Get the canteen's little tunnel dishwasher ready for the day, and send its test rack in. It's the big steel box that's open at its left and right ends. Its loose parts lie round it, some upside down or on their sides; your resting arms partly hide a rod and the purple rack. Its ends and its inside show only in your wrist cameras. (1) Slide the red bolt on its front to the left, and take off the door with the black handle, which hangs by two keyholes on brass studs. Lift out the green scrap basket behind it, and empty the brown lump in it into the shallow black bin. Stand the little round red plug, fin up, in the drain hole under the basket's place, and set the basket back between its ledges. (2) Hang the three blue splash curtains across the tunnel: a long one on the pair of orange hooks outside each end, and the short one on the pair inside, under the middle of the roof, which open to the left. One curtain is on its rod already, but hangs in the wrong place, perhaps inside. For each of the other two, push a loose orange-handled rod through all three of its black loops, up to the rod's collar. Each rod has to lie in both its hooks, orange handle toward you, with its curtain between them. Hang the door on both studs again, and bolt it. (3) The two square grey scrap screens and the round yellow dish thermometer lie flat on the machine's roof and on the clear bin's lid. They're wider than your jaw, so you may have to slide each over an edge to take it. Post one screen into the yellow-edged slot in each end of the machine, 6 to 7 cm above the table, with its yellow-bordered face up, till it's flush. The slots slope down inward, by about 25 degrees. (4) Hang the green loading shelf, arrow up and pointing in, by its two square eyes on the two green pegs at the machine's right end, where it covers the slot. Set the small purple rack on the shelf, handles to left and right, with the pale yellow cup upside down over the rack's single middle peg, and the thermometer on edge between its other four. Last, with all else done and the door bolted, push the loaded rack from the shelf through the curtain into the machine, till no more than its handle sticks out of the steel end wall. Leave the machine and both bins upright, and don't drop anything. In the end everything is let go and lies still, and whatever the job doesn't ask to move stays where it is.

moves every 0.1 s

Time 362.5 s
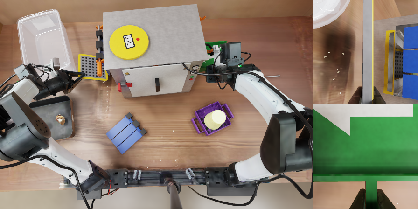C574 R560679339495587549599500511008 L424675334568542560545411510007

L519484497505502495495
L519485497505502495495
L520485496504502495495
L520486496504502495495
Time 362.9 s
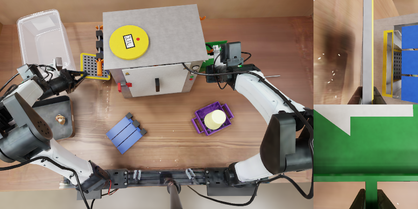C574 R560679339495587549599500511008 L427675335568541561545411509007

L520487496503502495495
L518488495503502495495
L516488494503502495495
L513488494503502496495
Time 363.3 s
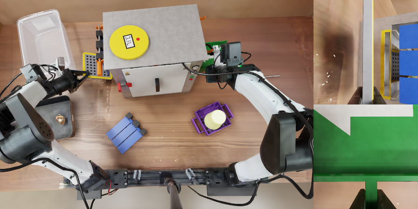C574 R560679339495587549599500511008 L429675335568540562545411508007

L512488494502502496495
L512488494503503496495
L511488494503503496495
L511488494503503496495
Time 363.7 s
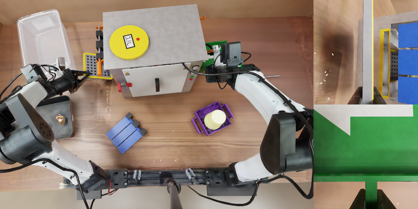C574 R560679339495587549599500511008 L430675335568539562544411509007

L509489495503502497495
L506490497503502498495
L502491499503501499495
L500492501504501500495
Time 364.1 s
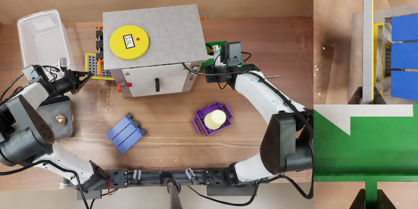C574 R560679339495587549599500511008 L432673334570537561541409508007

L499494501
L499497501
L498499501
L498500501
L498500501
L498500501
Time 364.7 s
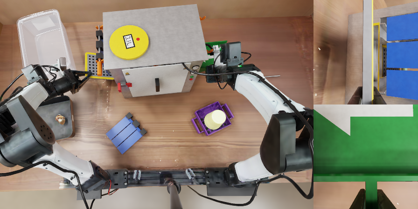C574 R560679339495587549599500511008 L433672334571536561541409506007

L498500501
hold
hold
R500500500500500500521 L505497501499501500495
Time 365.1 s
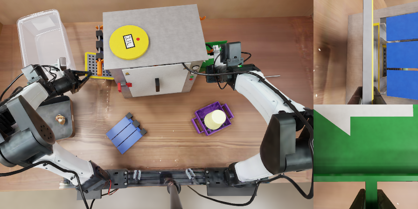C574 R560679339495588548599500511010 L433672334571536561541409505007

R500500501500500500521 L511495502499503500495
R500485496501499500516 L512495503499503500495
R499464497505499500500 L513495503499503501495
R499456495506499500500 L509495503
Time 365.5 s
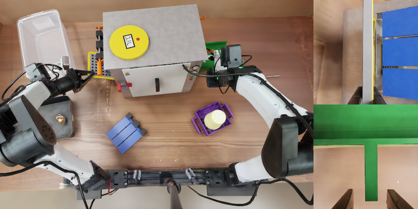C574 R561679332496591541599500510028 L436671334572536559541409504007

R506456502507507501500 L508497503
R513465505506515502500 L507500503
R519472510504522502500 L508503502
R522474513505526502500 L509506500496499499495
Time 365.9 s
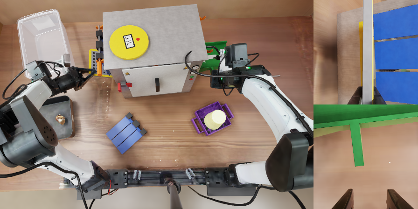C574 R564673328500592539600501497028 L437670335573535559543410500007

R525475517505528502500 L507507498494499499495
R527478517505528502500 L505507498494499498495
R528482517504528502500 L503506498495499499495
R528488517503528501500 L503506498495499499495
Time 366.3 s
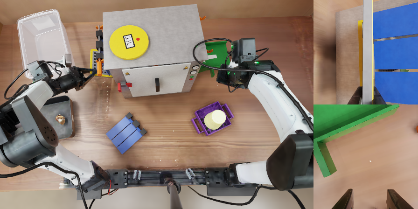C574 R571669328508593537595504469028 L438670335573535559543409501007

R528493516501528501500 L503506498495499499495
R528495516500528501500 L503506498495499499495
R529495516501529501500 L502506498495499499495
R529495517502528501500 L502505498497499500495
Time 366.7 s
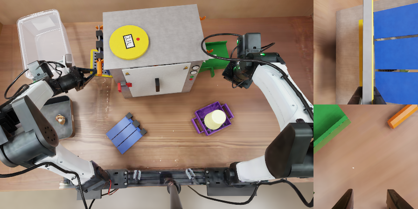C574 R579670328516595528582503443028 L439670335573535559542409503007

R529496517502528501500 L502505499
R529497517501528501500 L501504499
R528499518501528500500
R527500519502528500500
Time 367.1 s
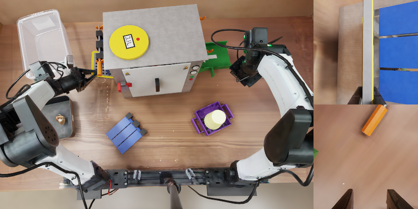C574 R587671329520596519563502422028 L439671335573537558542409505007

R526502519502528500500
R525503520502528500500
R522506521502527500500
R519507522502525500500
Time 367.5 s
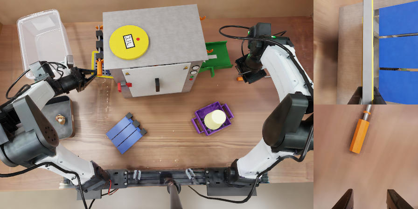C574 R592674332522597510539501408028 L439671335573537558542409505007

R516505520502520499500
R513505519502516498500
R511504519503513498500
R510504518503511498500
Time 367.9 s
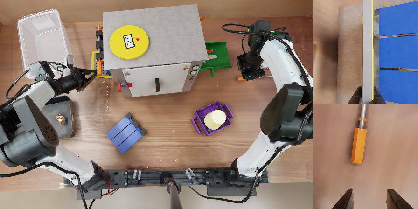C574 R594677335522597506524500403028 L439671335573537558542409505007

R510504517502510498500
R510505517502510498500
R510505518502510498500
R509504515502507498500
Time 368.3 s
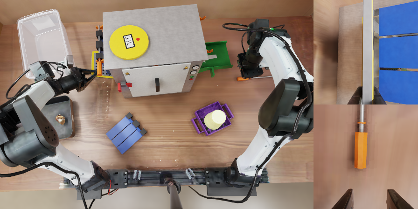C574 R595679336522598502514499401028 L439671335573537558542409505007

R508501513502504497500
R507499512502502497500
R507499512503501497500
R507500512502500497500
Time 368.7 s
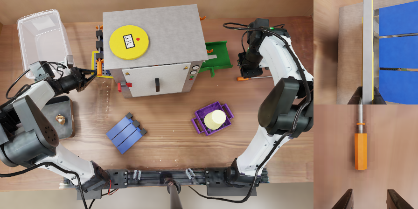C574 R595679337522597502511500401028 L439671335573537558542409505007

R507500511502499497500
R506500509
R505500505
R503499504
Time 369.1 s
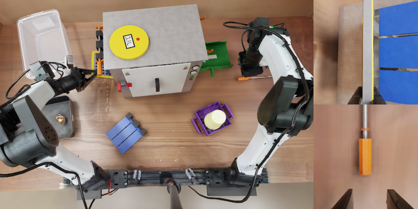C574 R596679338524597502511500401028 L439671335573537558542409505007

R502499503
R501500503
hold
hold
